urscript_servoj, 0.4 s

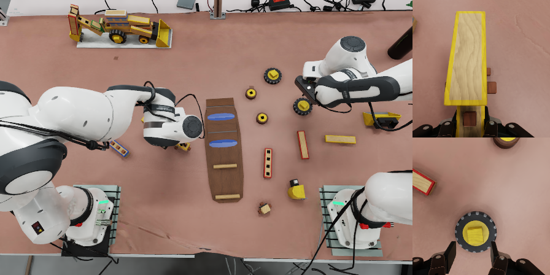R joints -18 6 34 -145 -7 150 -100, 442 -386 95, 0 0 -100, 84 54 0, 50. L joints -52 15 -3 -140 37 136 -146, 294 223 47, 23 39 -89, 86 -51 0, 32. Camera -49 27 1057, 31 3 -95, 0 -100 -3
servoj([-0.3089, 0.1033, 0.5982, -2.5236, -0.1290, 2.6093, -1.7536]) # right
rq_move(110) # right
servoj([-0.9056, 0.2547, -0.0603, -2.4494, 0.6432, 2.3761, -2.5526]) # left
rq_move(162) # left

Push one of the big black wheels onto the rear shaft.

servoj([-0.3074, 0.1420, 0.5848, -2.5225, -0.1772, 2.6379, -1.7867]) # right
rq_move(111) # right
rq_move(255) # left
